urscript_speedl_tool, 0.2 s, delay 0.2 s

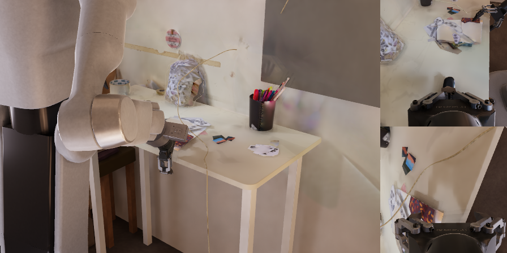R -39 627 1243, 24 70 67, -23 71 -66, 102. L -293 501 1541, 58 77 -28, -44 0 -90, 0. Camera 596, 0 39 92, 100 0 0

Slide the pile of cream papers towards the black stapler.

speedl(in_tool([-0.032, 0.060, -0.060, 0.00, 0.00, 0.00]), a=5) # right
rq_move(0) # right
speedl(in_tool([0.000, 0.000, 0.000, 0.00, 0.00, 0.00]), a=5) # left
rq_move(255) # left
